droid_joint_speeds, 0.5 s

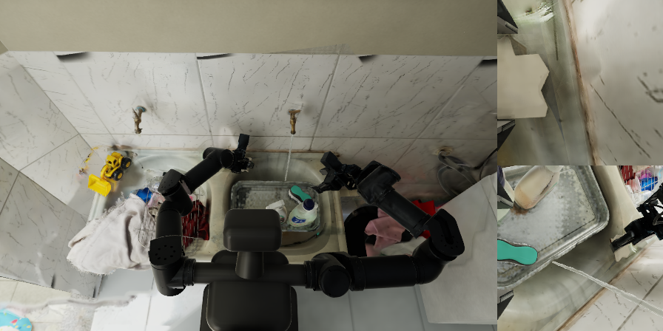R joints 61 -94 -57 -123 -65 41 31, 414 -274 202, 31 53 -79, 87 -50 0, 79. L joints -63 14 -70 -58 98 51 46, 588 51 24, 44 -6 -90, -22 -97 -5, 85. Camera -147 -4 1326, 49 1 -87, 2 -100 0

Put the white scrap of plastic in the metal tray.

[0.00, 0.00, 0.00, 0.00, 0.00, 0.00, 0.00, 0.25, 0.13, 0.15, 0.05, -0.36, 0.10, -0.01, 0.19, 0.30]
